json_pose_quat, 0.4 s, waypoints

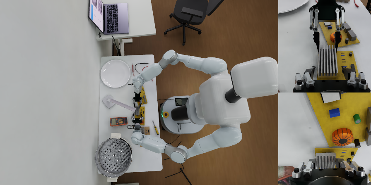R 551 -51 27, 6 74 -66, -100 8 0, 44. L 554 6 26, -5 -74 -67, -100 7 -1, 61. Camera 544 132 1452, -1 -23 -97, -100 6 0
{"right": {"position": [0.551, -0.051, 0.027], "rotation": [0.302, -0.618, 0.671, 0.277], "gripper": 0.044}, "left": {"position": [0.554, 0.006, 0.026], "rotation": [0.294, 0.622, -0.671, 0.277], "gripper": 0.061}}

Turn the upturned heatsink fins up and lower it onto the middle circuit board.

{"right": {"position": [0.548, -0.051, 0.024], "rotation": [0.301, -0.621, 0.668, 0.277], "gripper": 0.062}, "left": {"position": [0.553, 0.005, 0.027], "rotation": [0.294, 0.621, -0.671, 0.278], "gripper": 0.062}}
